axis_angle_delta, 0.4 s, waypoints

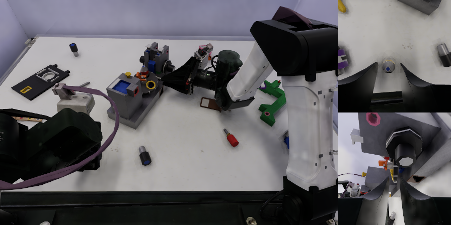R 403 -44 70, 39 92 -4, 23 -14 -96, 21. L 156 151 46, 70 -7 -71, -8 -100 2, 44. Camera -85 -25 483, 64 -4 -76, -3 -100 3

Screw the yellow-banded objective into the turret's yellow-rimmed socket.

right position: 0.3 -0.5 1.0; rotation: -0.35 -0.84 -0.41 2.2; gripper: 2.0
left position: 0.0 0.0 0.6; gripper: 0.0
